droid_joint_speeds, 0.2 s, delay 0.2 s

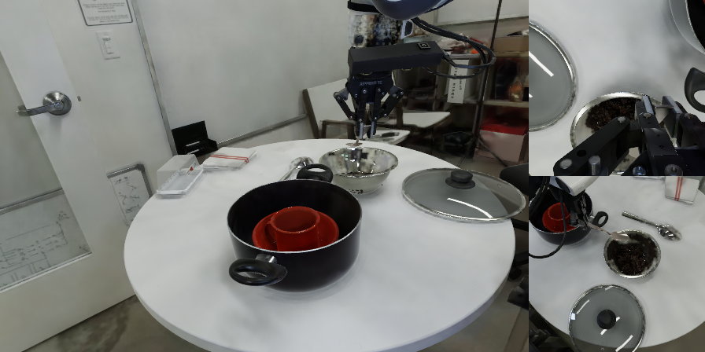R joints 27 14 -27 -141 3 159 46, 510 -22 201, 10 -7 -99, 74 67 3, 16. Camera 234 529 400, 66 -62 -42, -72 -69 -12

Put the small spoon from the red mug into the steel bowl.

[-0.27, 0.32, 0.27, 0.06, 0.07, 0.31, -0.06, 1.00]
